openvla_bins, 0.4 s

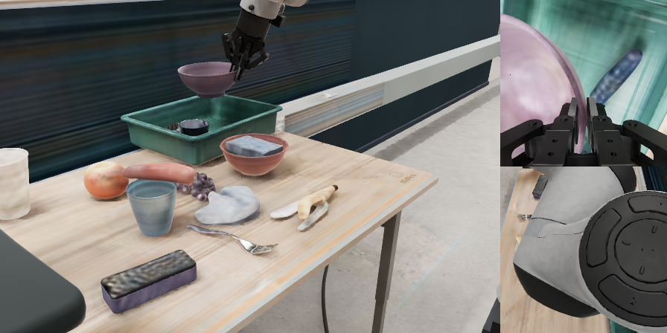R -33 -232 1131, -33 80 50, 85 48 -21, 7. Camera 409, 0 -92 -40

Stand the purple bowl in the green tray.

134 158 157 128 128 128 1
